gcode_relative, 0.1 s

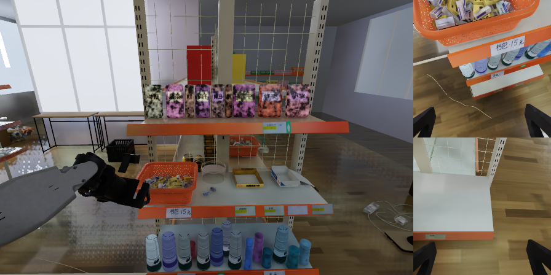R 606 -294 -441, 80 -10 -59, -1 -99 15, 89. L 662 277 155, 64 -18 -75, -28 -96 0, 89. Base. Camera 142 61 516, 95 0 -31, 0 -100 0

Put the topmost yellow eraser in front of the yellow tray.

M100 (base) 4.7 -1.0 0.0
